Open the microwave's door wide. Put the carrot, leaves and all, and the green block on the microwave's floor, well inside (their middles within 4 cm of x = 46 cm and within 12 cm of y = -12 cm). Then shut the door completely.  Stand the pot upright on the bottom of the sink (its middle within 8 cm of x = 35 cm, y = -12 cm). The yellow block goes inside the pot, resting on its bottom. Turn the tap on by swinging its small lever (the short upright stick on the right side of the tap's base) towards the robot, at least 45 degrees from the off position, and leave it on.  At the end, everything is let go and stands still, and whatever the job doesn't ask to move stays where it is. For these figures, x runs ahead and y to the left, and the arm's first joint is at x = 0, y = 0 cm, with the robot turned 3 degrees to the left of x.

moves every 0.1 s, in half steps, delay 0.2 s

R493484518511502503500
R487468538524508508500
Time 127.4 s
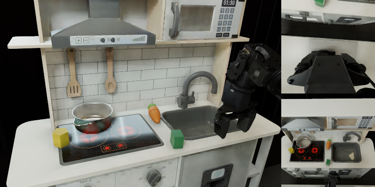C523 R549564357498599510409503458052

R475442563538512513494
R469426583549514516494
R463416591553512518483
R463412591555512519486
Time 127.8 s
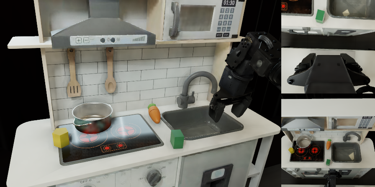C523 R547558363493597525408503461050

R461412593553512521492
R461412593552510519500
R463410591553512518500
R464408590555514517500
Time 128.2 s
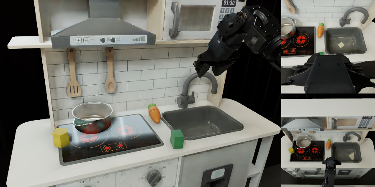C523 R538537383483574565404503471033

R460412586552508517500
R460418583549506514500
R470446581535506511500
R474476580523502506500
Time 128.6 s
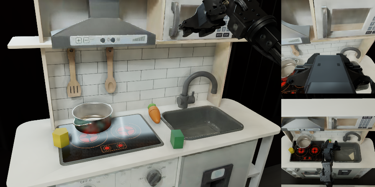C523 R531517401481539590402501479033

R484500579511504503500
R490512576
R497514561
R502512548
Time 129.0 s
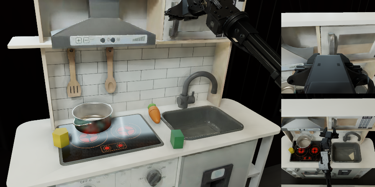C523 R524512415479524595402501478033

R504506527501502501473
R507502513501502501473
R506500506501502501485
R503498506501500501492
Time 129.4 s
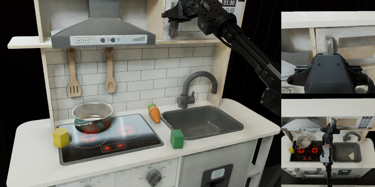C523 R524514422481524595402501480017

R503500506501500501492
R503498506501502501492
R501498504
hold
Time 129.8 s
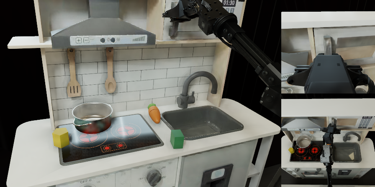C523 R524513422481524595402501480015

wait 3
R512500478500494503490
R523502455499490501490
R548500423499484501490
R567502402497480500490
R571500409497484500490
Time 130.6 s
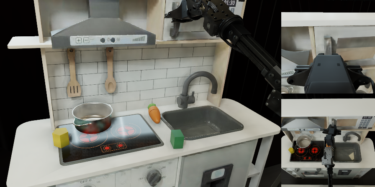C523 R525513420477522595403501476014

R566500425497490500490
R549500447497494500490
R538498461499498501490
R522500476499500501514
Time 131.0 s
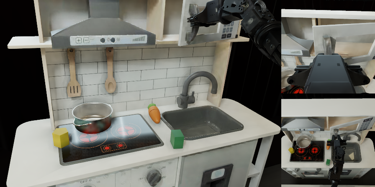C523 R535514405461522589409502459015

R514500483497504500510
R509500486497504500506
R499500487
R500502489
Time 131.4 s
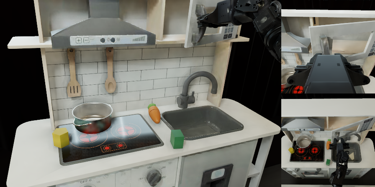C523 R539514402461522589409500460025

R500500489
R500498475500508500509
R504498460500516500509
R495490457504522499505
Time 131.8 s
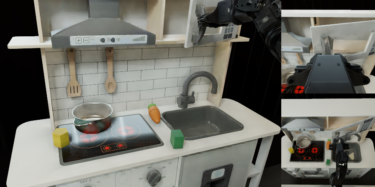C523 R540514401462523590408499462026

R481488460504524499500
R460488472504522499500
R449492482501522499500
R422494497499532499500
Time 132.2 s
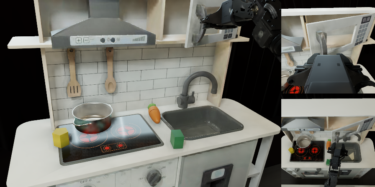C523 R542514395485524596401499485033

R401490509499544499500
R375496546497544494500
R371502577496544493500
R412510590495540491500
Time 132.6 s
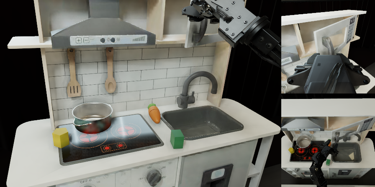C523 R533509394518522596402496519033

R443514591495534491500
R485512568496528493500
R512512547496522496500
R552506505497520497500
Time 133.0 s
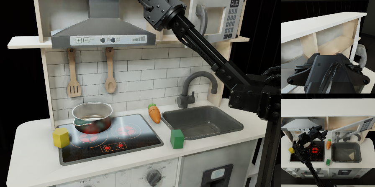C523 R518507407538523589408497540033

R585500473500522500500
R613496441501530501500
R633488419503538503500
R642492422501542501500
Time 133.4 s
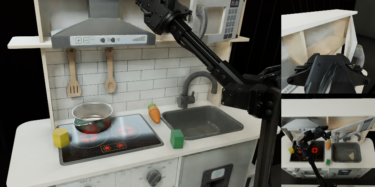C523 R524511411552524582415502553033

R639496428503542503500
R641500445503540503500
R645500460501538501500
R650502477501538501500
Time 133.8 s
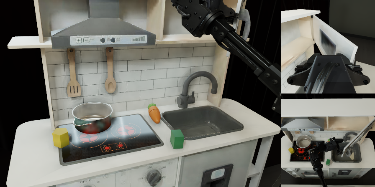C523 R550511397571524566432502573033

R652504487501540501500
R642506497499538501500
R627506505497534500500
R593508507497524500500
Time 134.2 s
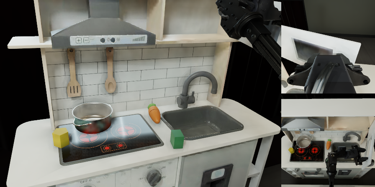C523 R582511392587523543456499590033

R562508510497516500500
R530506510497506500500
R511506509
R503504509
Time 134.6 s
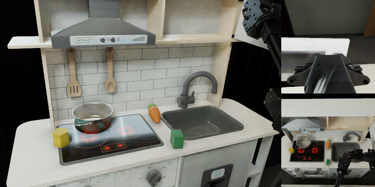C523 R598511392593523529470499596033

R501504507
R501504507
R501504507
R500502506
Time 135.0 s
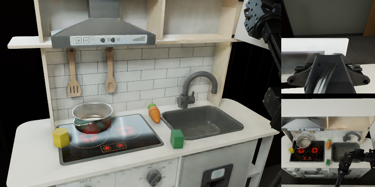C523 R599511392593523529471499596033

R501502504
hold
hold
hold
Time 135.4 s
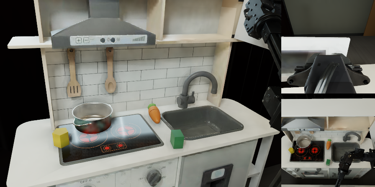C523 R599512393593523529470500595033

hold
R473504498499498504500
R448506492497498508500
R411528503492486524500
R381548515488474537500
R368558519482468542500
R367564520479466542500
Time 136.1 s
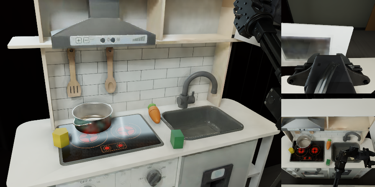C523 R592515392590532530468502595033

R367566520475466538500
R367564514475466535500
R367564512475466532500
R368564510474464528500
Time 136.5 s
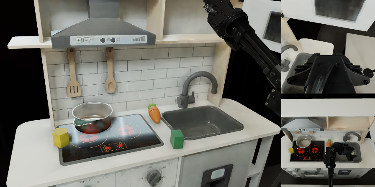C523 R566528396567562541446502584033

R368562507475464526500
R367562506477464525500
R368564505477462522500
R370566503480462519500
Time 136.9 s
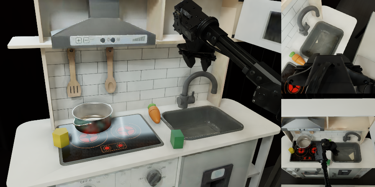C523 R536543399537584541424502565033

R370566500481462518500
R370568500483462517500
R374570502486462517500
R375572503488462514500
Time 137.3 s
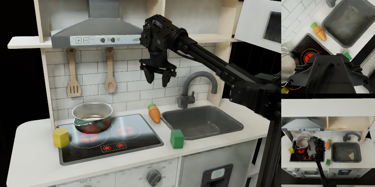C523 R510556401512593535410496543033

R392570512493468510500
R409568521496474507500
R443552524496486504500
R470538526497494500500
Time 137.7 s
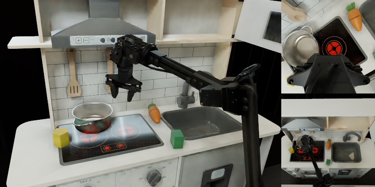C523 R487569404494595530403487520033

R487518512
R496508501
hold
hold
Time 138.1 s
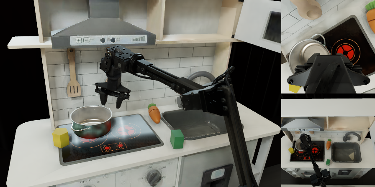C523 R481575407491596528402487515033

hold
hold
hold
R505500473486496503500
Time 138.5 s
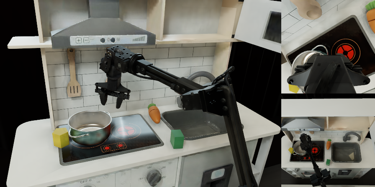C523 R481575407491596528402487515033

R507500446472492502500
R507514435466496502500
R504520435467498504500
R502534456480500502500
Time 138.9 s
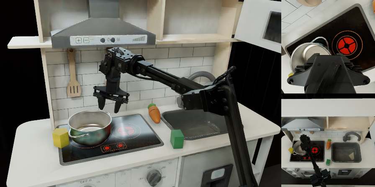C523 R480577403489598519402486513033

R500548480492500500500
R497544489
R496536490497498497500
R496520493499500499467
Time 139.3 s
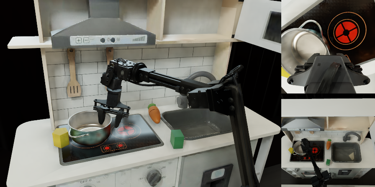C523 R481584394487599503402487515033

R497508494497500500467
R500500494497500500481
R501502496499500499494
R501500496500500500494
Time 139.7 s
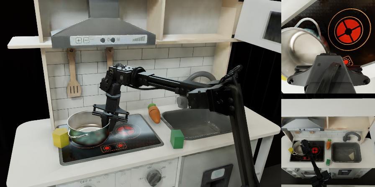C523 R480588394487599502402486515007

R503500497499500499494
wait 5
R510470504503500500494
R520440512
R543426519
R560412531508502506494
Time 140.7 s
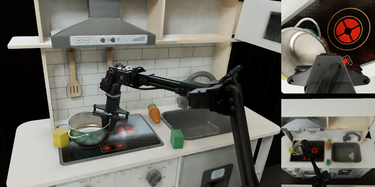C523 R480588393487599502402487515007

R596430536506504506494
R621450539503502503493
R635462539
R641474539503506503494
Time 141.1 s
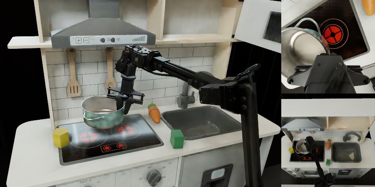C523 R490575396487599502401487512007

R642474541504506504494
R643474545504508504493
R643488551504510501493
R642504555503510500494
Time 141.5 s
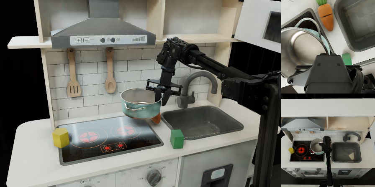C523 R516572404487599501401487510007

R639526555501510499494
R635544556503510500493
R612568542499510501494
R593580530499510501494
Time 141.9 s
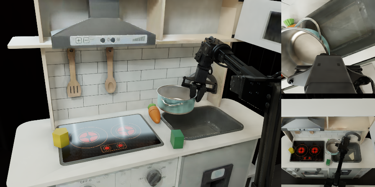C523 R546573414487599502402487513007

R562592515499506501494
R538604508
R517588500
R507568499
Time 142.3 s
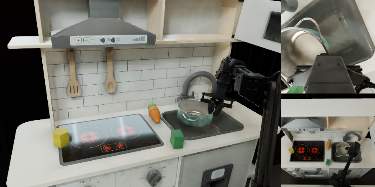C523 R561590420487599503402486517007

R504544499
R504526501
R504512501500500500516
R503502503501502501516
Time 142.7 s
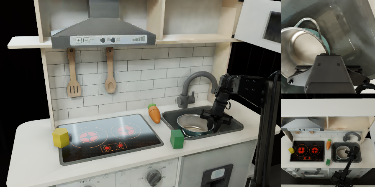C523 R562602420486599502402486517007

R504500501501500501512
R506500503
R506500503
R506502503
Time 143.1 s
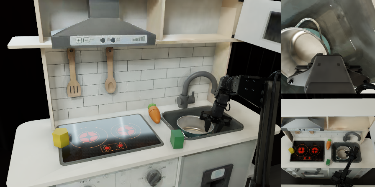C523 R562603420485599502403485517021

R504500501
hold
hold
hold
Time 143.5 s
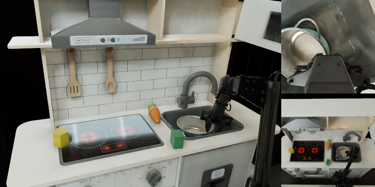C523 R562603420485599502403485517021

hold
R497470503501500499500
R496440504
R483414503501498496500
R472402497500496494500
R445418486499488493521
R421440479496482490521
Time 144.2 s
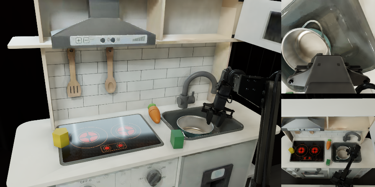C523 R562594420485599501403485518021

R390460464492476489520
R371468455492472489510
R361474451495470489505
R360476449497468489500
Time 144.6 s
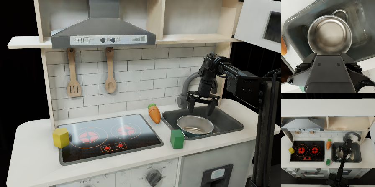C523 R546584416490599494401491506047

R360476449502470493500
R360482449503472494500
R362486446506470494500
R364488445509470495500
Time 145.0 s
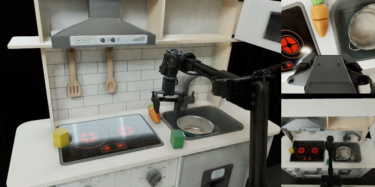C523 R522581408496600491401495489050

R365494441509472495500
R364494439511472497500
R364496439516472502500
R364496439518472505500
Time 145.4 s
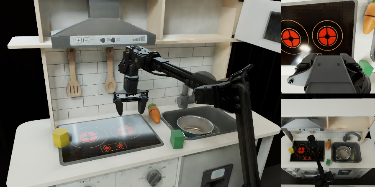C523 R492576397498600498405497469050

R367500442521472507500
R370506442525474509500
R393516456522480509500
R417528472518484507500
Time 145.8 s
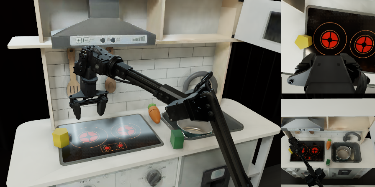C523 R465574387491599512413498451050

R448532492513494504500
R472534505507498502500
R490522507
R497506503
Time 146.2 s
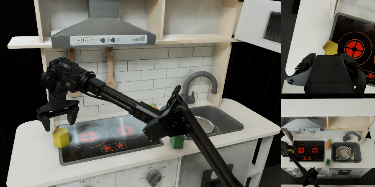C523 R451578381485597520419499441050

hold
hold
hold
R503498503
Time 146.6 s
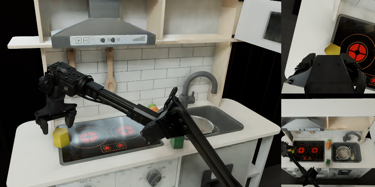C523 R449581382484596521420499441050

hold
hold
hold
R503506503
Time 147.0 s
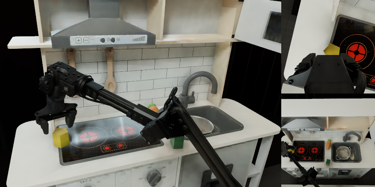C523 R449581382484596522419500441050

R505516509500504500500
R505528509
R505534511
R505524511
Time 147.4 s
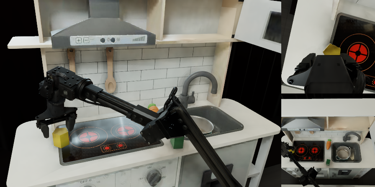C523 R449585382486597522419501442050

R504514510500504503500
R503500506500504503477
R504494504501502501477
R503494503501500501487
